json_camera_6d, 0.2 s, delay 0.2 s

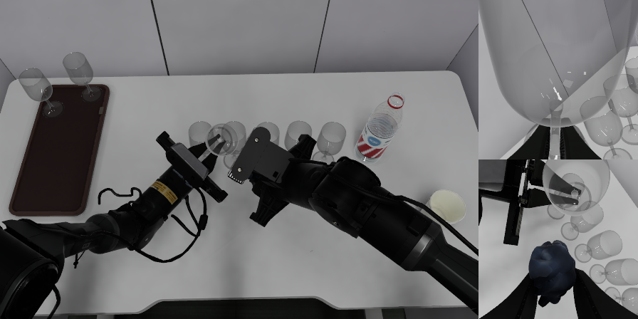R 36 23 653, -36 -6 93, 54 -83 15, 26. L -42 -31 772, 61 -66 44, 69 71 10, 7. Camera 866, 0 -47 -88
{"right": {"position": [0.036, 0.023, 0.653], "rotation": [-0.763, -0.554, -0.333, 0.538, -0.830, 0.150], "gripper": 0.026}, "left": {"position": [-0.042, -0.031, 0.772], "rotation": [0.376, -0.241, -0.895, 0.694, 0.713, 0.100], "gripper": 0.007}}

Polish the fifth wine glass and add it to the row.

{"right": {"position": [0.025, 0.003, 0.637], "rotation": [-0.716, -0.557, -0.420, 0.558, -0.819, 0.134], "gripper": 0.000}, "left": {"position": [-0.039, -0.025, 0.777], "rotation": [0.405, -0.240, -0.882, 0.674, 0.731, 0.110], "gripper": 0.000}}
